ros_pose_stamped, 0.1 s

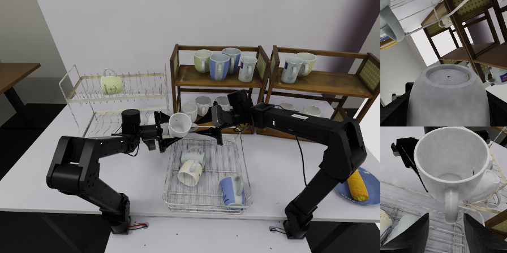R 273 30 194, 14 88 -45, 91 6 40, 38. L 281 112 178, 29 -95 -11, 87 22 43, 75. Camera -322 50 704, 76 2 -65, 2 -100 0
right_pose: {position: {x: 0.2727, y: 0.0302, z: 0.1943}, orientation: {x: -0.503, y: -0.688, z: -0.466, w: 0.239}}
right_gripper: {position: 0.0378}
left_pose: {position: {x: 0.2810, y: 0.1121, z: 0.1780}, orientation: {x: 0.565, y: 0.484, z: -0.267, w: 0.613}}
left_gripper: {position: 0.0748}

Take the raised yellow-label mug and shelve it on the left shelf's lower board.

right_pose: {position: {x: 0.2776, y: 0.0389, z: 0.1933}, orientation: {x: -0.507, y: -0.684, z: -0.470, w: 0.233}}
right_gripper: {position: 0.0380}
left_pose: {position: {x: 0.2811, y: 0.1122, z: 0.1780}, orientation: {x: 0.566, y: 0.484, z: -0.266, w: 0.612}}
left_gripper: {position: 0.0343}
